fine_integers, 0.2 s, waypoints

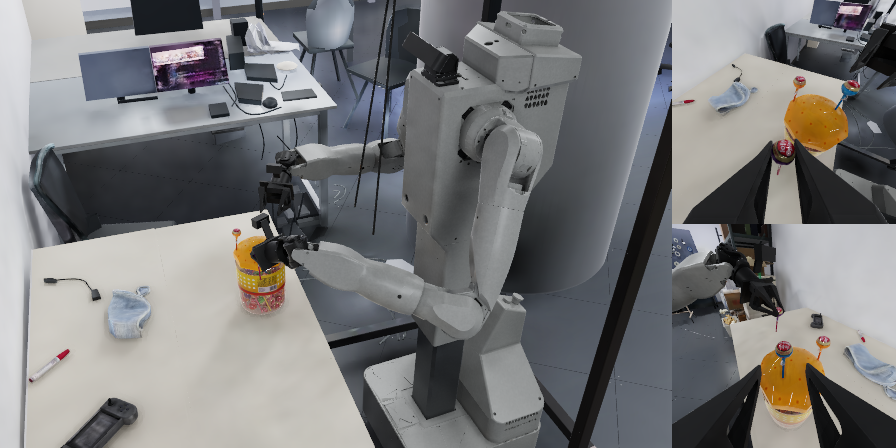R 513 -199 291, 52 83 -21, 85 -53 0, 50. L 605 -25 281, 31 -81 -50, -93 -37 2, 25. Camera 959 1441 1397, -31 -77 -56, -93 37 0
51301,-19915,29087,-18016,-9926,-14624,5023,60498,-2522,28059,19248,-12924,10883,2493

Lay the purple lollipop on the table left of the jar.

52921,-17661,28810,-17478,-10459,-14177,4580,60959,5373,24032,21122,-15119,8159,2303
